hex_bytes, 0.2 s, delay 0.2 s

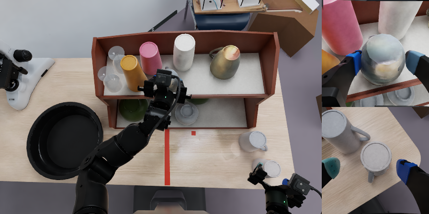R 345 721 -33, 33 74 59, 84 6 -54, 87. L -8 592 272, 17 52 84, 98 0 -19, 60. Camera 850, -5 96 28, 100 6 0

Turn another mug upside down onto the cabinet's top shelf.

7E78268307C18467DA0BB7B58038247FA7EC7F2CC1
